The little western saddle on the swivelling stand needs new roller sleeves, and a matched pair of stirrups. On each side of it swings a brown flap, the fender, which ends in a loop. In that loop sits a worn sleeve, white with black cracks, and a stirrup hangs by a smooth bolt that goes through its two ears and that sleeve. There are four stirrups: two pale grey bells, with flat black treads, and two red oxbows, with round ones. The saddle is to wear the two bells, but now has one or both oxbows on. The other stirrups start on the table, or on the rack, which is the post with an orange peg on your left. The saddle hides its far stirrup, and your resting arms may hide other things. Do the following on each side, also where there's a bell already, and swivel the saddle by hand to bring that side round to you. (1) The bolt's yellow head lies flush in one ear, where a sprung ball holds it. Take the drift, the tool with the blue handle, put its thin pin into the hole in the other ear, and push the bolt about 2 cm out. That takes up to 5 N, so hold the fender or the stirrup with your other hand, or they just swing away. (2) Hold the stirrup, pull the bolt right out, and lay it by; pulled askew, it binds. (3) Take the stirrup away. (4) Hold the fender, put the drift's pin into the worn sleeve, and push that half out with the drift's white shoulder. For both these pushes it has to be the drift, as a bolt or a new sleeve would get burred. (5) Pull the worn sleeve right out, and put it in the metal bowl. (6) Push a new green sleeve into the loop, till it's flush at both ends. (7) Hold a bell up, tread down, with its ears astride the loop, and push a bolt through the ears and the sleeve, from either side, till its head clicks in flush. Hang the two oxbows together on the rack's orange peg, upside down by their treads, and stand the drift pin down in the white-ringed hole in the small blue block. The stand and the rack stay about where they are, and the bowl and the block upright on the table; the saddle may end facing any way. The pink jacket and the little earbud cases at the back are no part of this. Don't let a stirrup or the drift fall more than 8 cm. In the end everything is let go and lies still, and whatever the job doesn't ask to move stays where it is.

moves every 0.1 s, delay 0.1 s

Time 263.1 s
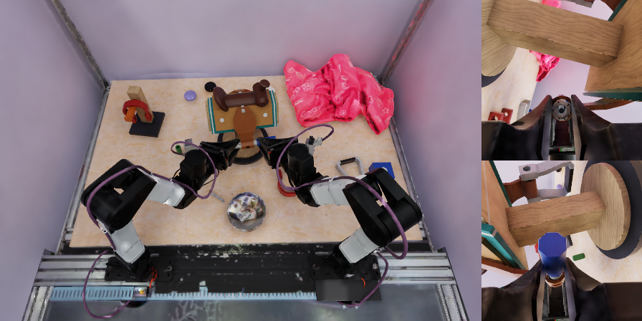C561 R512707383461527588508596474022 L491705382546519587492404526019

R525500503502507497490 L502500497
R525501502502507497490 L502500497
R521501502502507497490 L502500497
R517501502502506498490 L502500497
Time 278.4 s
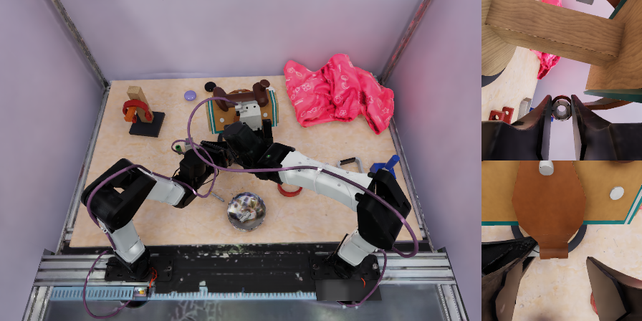C561 R502692376492551586599494513075 L491705382547519586493404525020

hold
R498498501
R498498501
R498499501
R498498501
R498499500
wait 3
R497502508
R496504516
R495507523501499502500
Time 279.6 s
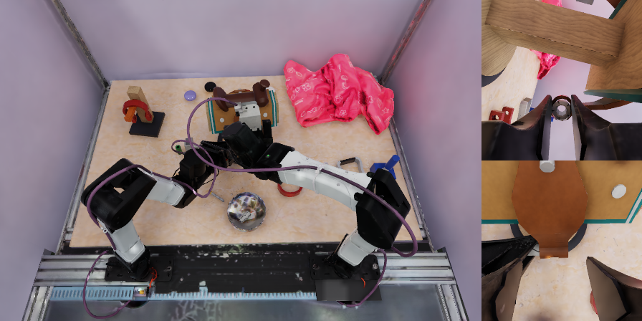C561 R501692377492552585599494513075 L491705382547519586493404525020

R495508526
R496504518
R496500510
R496496504
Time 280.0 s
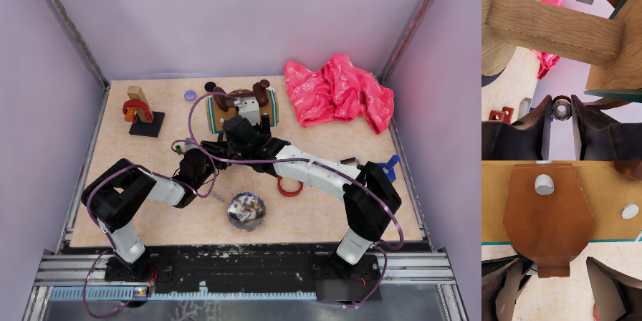C561 R501696383492552585599495513075 L491705382547519586493404525020

R497495503
R499496502
R499496502
R499497502501500500467
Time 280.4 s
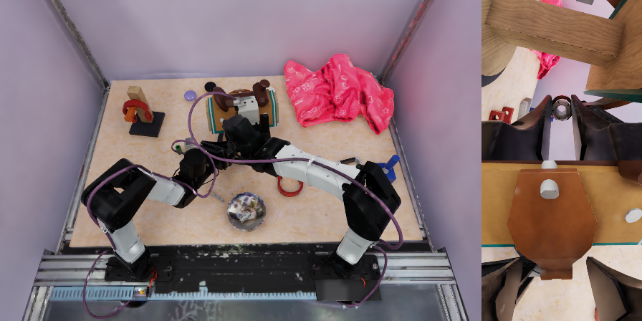C561 R500695384491552585599495514075 L491705382547519586493404525020

R500498502501500500467
R500499502501500500476
R499498502501500501492
R499498502501500501492
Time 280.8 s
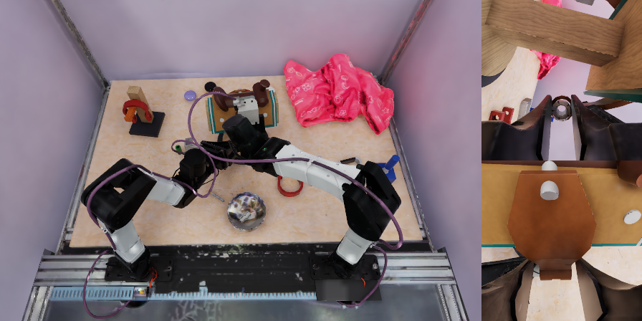C561 R500695384491552585599494514050 L491705382547519586493404526020

R499498502501500501492
R499498502
R499498502
R499499502
R499499502
R500498502 L496500503
R502498503502502501490 L492501506
R502498503 L492501506
R502498503 L494500505
R502498503 L490501504
R502498503 L486501504
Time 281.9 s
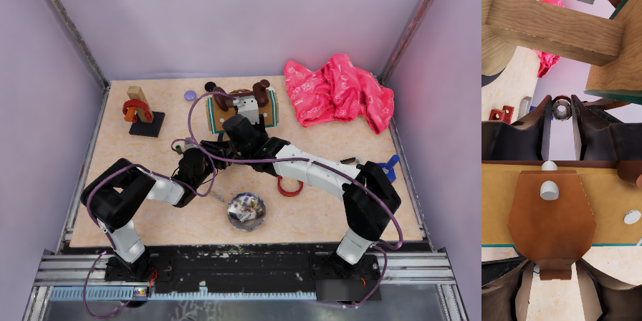C561 R500695384491552585599494514050 L491705382549520585493404526020

R500498502501501501490 L481501503
R498499501501500501490 L478501502
R499499501 L476501502
R499499501 L477500502
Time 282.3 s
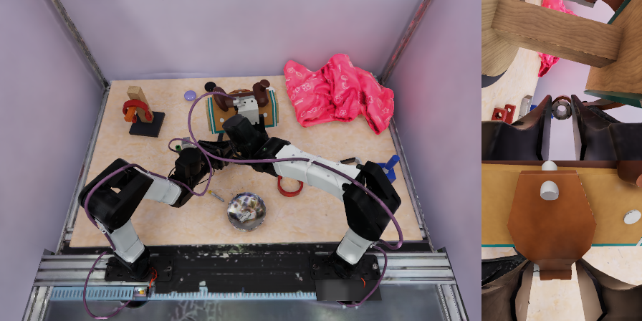C561 R500695384491552585599494514050 L487707382549521585494404528020

R499499501 L483497502
R499499501 L488493502503499500490
R499499501 L492492503503499499490
R499499501 L492492503503498499490
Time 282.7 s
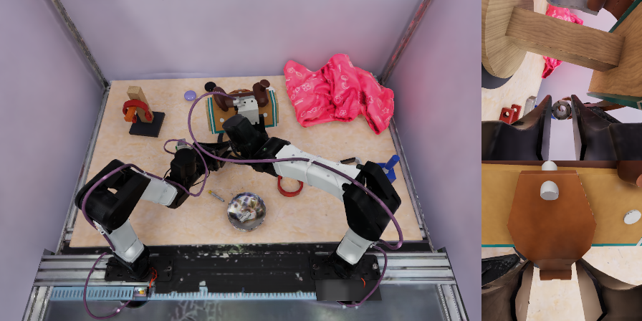C561 R500695384491552585599494514050 L485708382549522584494404528020

R499499501 L492493504503498499490
R499499501 L491494504503497500490
R499499501 L492494504503498500490
R499499501 L495494503503498499490
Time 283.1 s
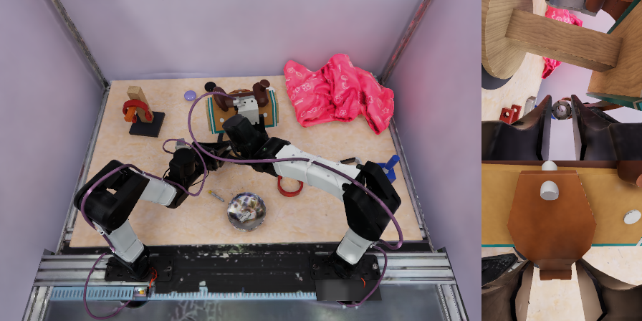C561 R500695384491552585599494514050 L484707382549522585495404528020

R499499502 L498494502
R499499502 L500496501
R499499501 L500497501
R499499501
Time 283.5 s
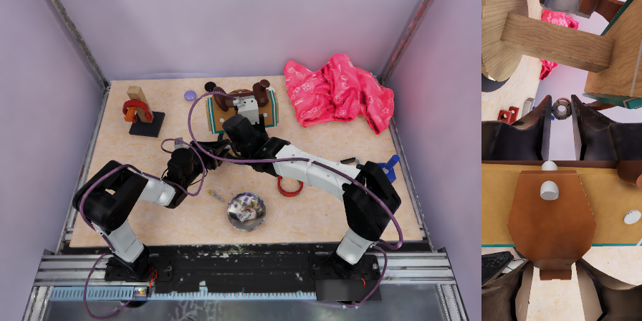C561 R500695384491552585599494514050 L483706382548519585493404526020

R499499501
R499499501
R499499501
R499499501
R499498501501500501521 L506494477495504504490
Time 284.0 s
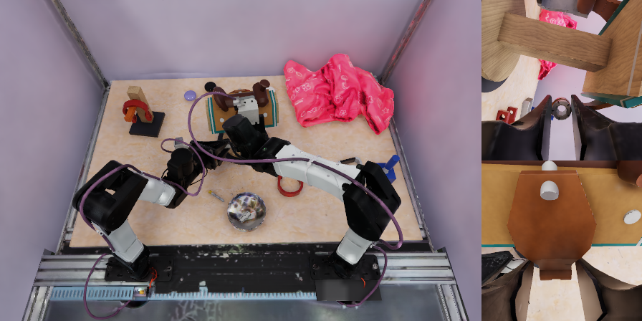C561 R500695384491552585599494514050 L483705382548519586493403525020

R499498500501500501521 L511486454491508508490
R499498500501500501518 L516484434486512512490
R502502496 L520491425483515516490
R505498481497500497500 L518520424477515524490
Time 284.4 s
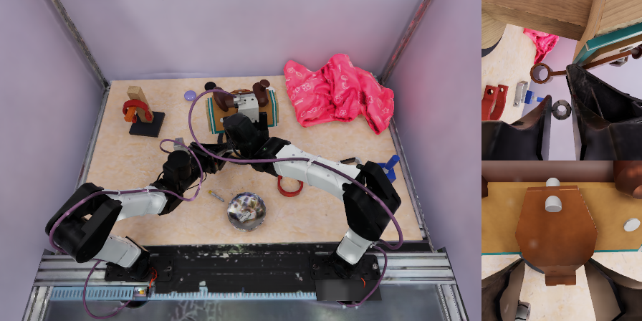C561 R499693385489548587599498513069 L487694370555520581497404526020

R507493468496499496500 L518534424475516528490
R527494464495499493500 L518546427475516533490
R546497463494499491500 L516551428477517535490
R567510470490500486500 L513562435480517537490
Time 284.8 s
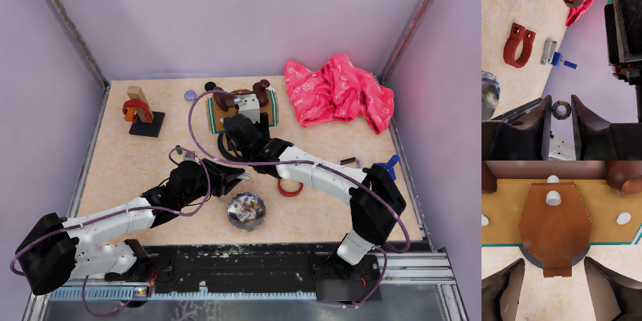C561 R502688380488547587599498514069 L497697344564547561525412541020

R577524476486500481500 L511570442483518538490
R580536481480499475470 L506574464484512536490
R578544478476496472470 L502569482484508533490
R574547475470493471478 L500557497485503528490
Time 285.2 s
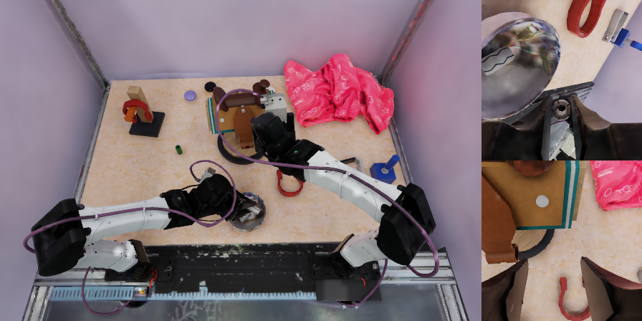C561 R522689379498552585599488509051 L503713331556571543554430547020

R573547472467491472500 L502549501485502525490
R573547471462490473500 L500533499488501517490
R571547469458489475500 L495520497491501512490
R568548468453488480500 L491509495494500508514
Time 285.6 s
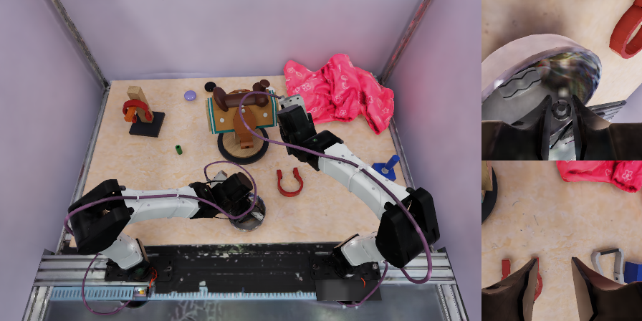C561 R548699378514572568593466516040 L505727332540586533567448553020

R564547469449487484500 L493504496496500506514
R561544469447486493500 L495501497496500505512
R558542466445486500500 L496500498496500504500
R553541464446486510500 L496482498501500498500
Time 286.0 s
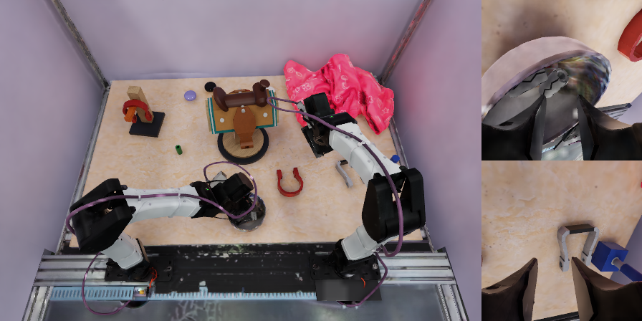C561 R567710378522589539588464532040 L505727331539587532568450553032

R549539462446487517500 L495467497505500492500
R526526463459489517500 L494450497509500487500
R505512465471490513500 L493444496512500485500
R487499467482491510500 L474463513516504495512
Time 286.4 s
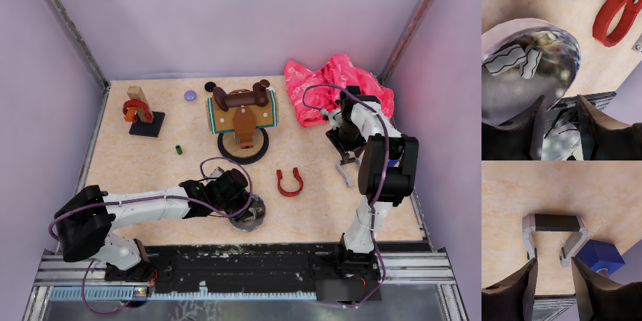C561 R587723377513599504588487545040 L505715331548579537562439550032

R481492472487493507500 L456484530520507507512
R484492477489495506500 L441501544523509517508
R486492478490497504500 L434508550524511522500
R489493479491498504500 L434512544523514526500
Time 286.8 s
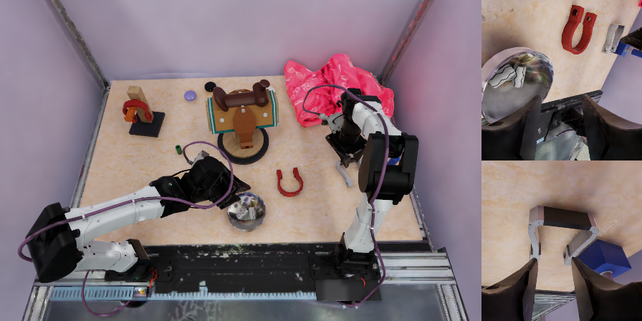C561 R585724374508600498586495551040 L491704345549569554563430532044

R493494481492499502500 L435514540522516528500
R497495484493500501500 L437517538521517530500
R499495488495500500500 L438518539520518530500
R500496493 L440518541519518531500
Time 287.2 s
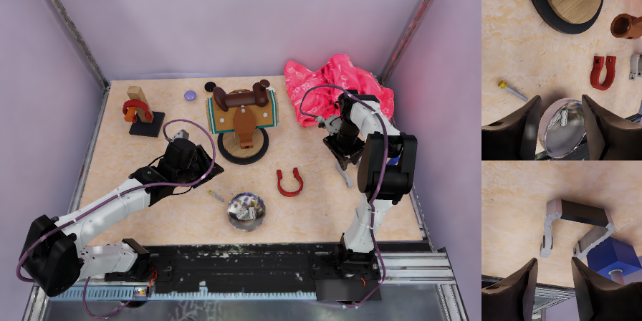C561 R583723371506599491585500553040 L470707359535567565582444513044

R500497497 L443517544519517531500
R501498499 L445521545518517532500
R500499501 L445523546517516533500
R501499502 L445525547515515533500
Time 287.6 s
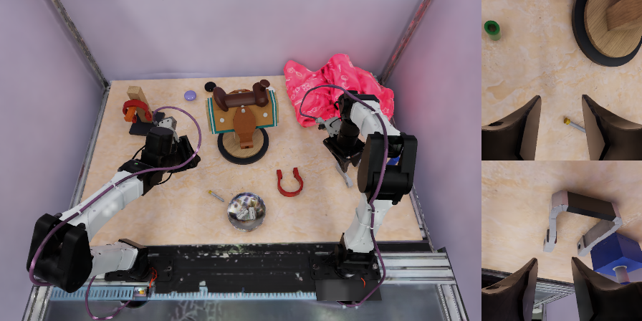C561 R583722369506599490585501553040 L453710371524565572594466499044

L445524548515515534500
L465517534511512525500
L483508520508510515500
L498501508505507507500
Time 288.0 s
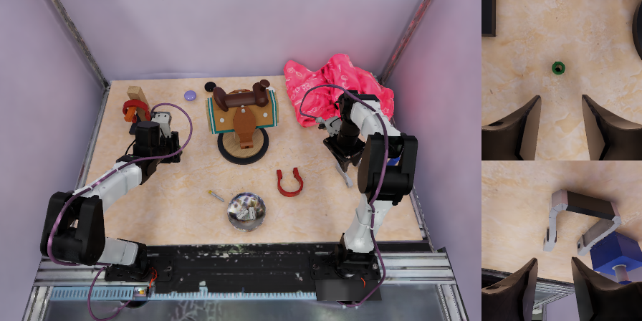C561 R583722369506599490585500553040 L436717384512562578599497487044

L501501504503504503500
L503504500501503501500
L503505499
L503506498
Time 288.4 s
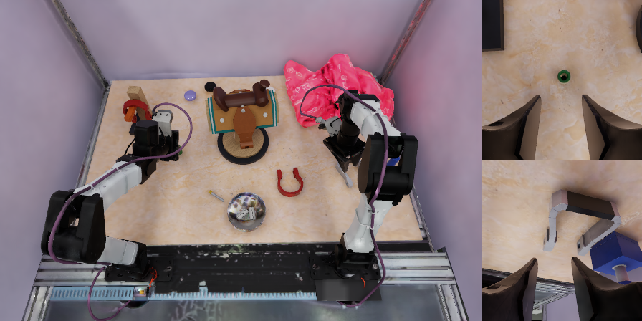C561 R583722369506599490585500553040 L436716385513560579599501484044

L502505498
L502504499
L501503499
L501503499
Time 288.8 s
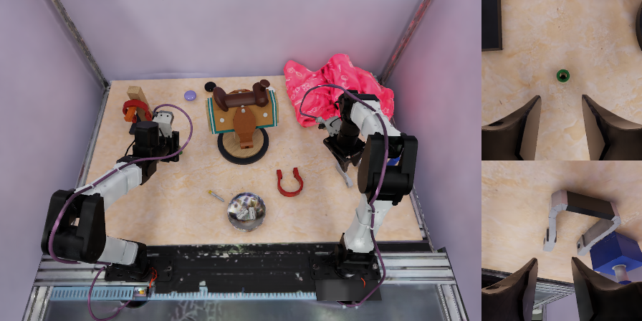C561 R583722369506599490585500553040 L437717385514560579599500483044

hold
hold
hold
hold
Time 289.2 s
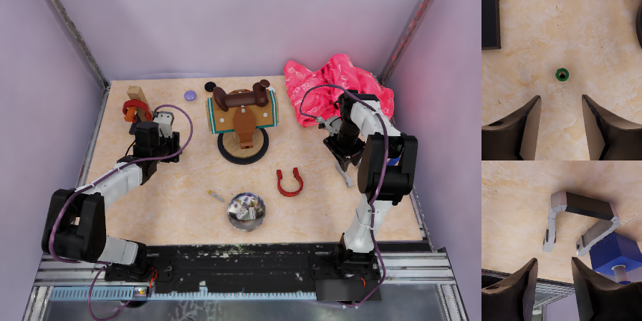C561 R583722370506599491585500553040 L437718385514560579598500483044

hold
R497511501 L502508506
R495522502500501500500 L504517512
R494527502 L505522517
R494532498 L506521519
R495534492495501500500 L506514521
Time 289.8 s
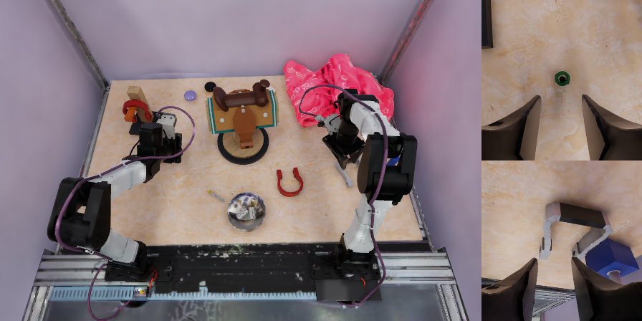C561 R582724373506600495585497553040 L437725387513563577598500483044

R496533490495501500500 L506508524504500499500
R496531490495501500500 L506499521505500499500
R496530490495501500500 L505491518505500499500
R497525490495501501500 L505483517506500499500
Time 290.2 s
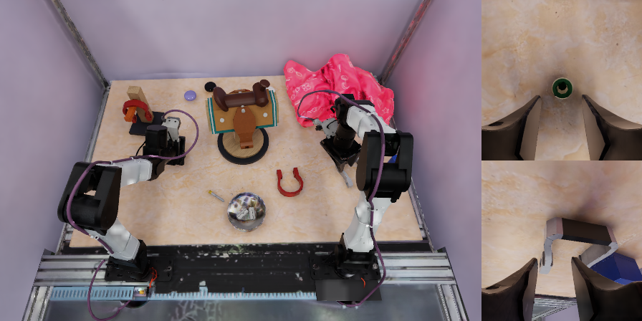C561 R582730373506600495585497553040 L438733389513565575598500483044

R497521489495501501500 L505482516506500499500
R497516488495501501500 L504484514506500499500
R497514487495501501500 L504486511505500499500
R497514486494501501500 L503488510504500499500
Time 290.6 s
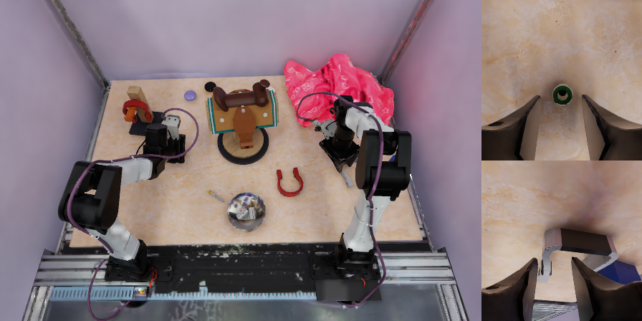C561 R582732374506600496585497553040 L438731392514562577598500483044

R497514486494501501500 L503491506
R497512488495501501500 L502495503
R497508492496501500500
R498504496
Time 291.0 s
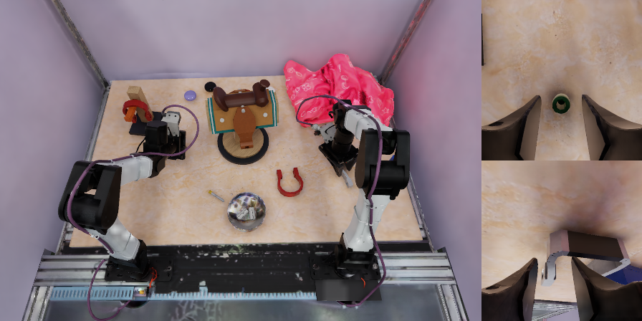C561 R582735371506599491585499552040 L439729393514560578598500482044

hold
hold
hold
hold
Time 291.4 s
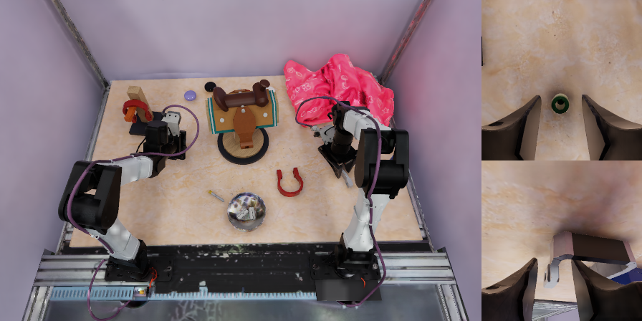C561 R581736371506599491585499552040 L439729393514560578598500482044

R500499500500500500460 L499500499500499500465
R500500500500500500460 L499500500500499500465
R500500500500500500475 L499500500500499500476
R500500500500500500492 L500500500500500500490
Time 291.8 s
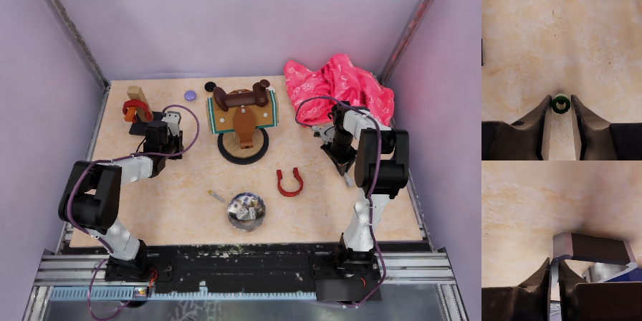C561 R581736371506599491585499552008 L439729393514560578598500482019

R500501500500500500492 L500501500500500500490
R500501500500500500492 L500501501500500500490
R500498500 L500498500
R500495500 L500495500
R500492500 L499492500
R500489500 L500490500
R500470500 L501472498500499497490
R500450500 L503455496500497494490
R497435492502490501492 L509458488500492481490
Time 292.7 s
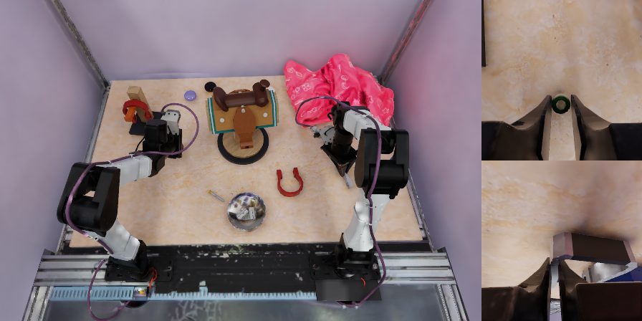C561 R581734370506599489585500552008 L439725394514560579599499483019

R494428483503481501492 L514469481500488469490
R490437464503467501492 L519491473497486459490
R488450453501457501492 L521507468493486454490
R488473444499450500492 L525506471493487450490
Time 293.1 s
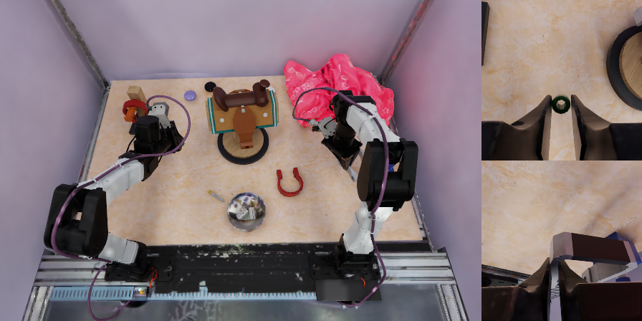C561 R577716364507600496572498569008 L444714388521552583595469495019

R490488442497447498492 L527495477495487448490
R492503447498446498492 L529486481497488447490
R493512451500446497492 L530482483496490446490
R493525457502447498492 L534481483495492446490
